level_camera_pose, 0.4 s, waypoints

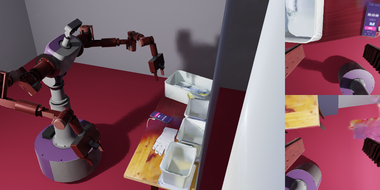R -242 1095 1032, 38 92 -7, -38 9 -92, 92. L 132 1095 1853, 22 97 -13, -48 -1 -88, 92. Base. Head 0 36. Camera 1311, 0 56 83, 100 0 0
R440774508538592493462509408092 L533774713522597487452499412092 B500500500 E500500

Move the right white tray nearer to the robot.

B519504501
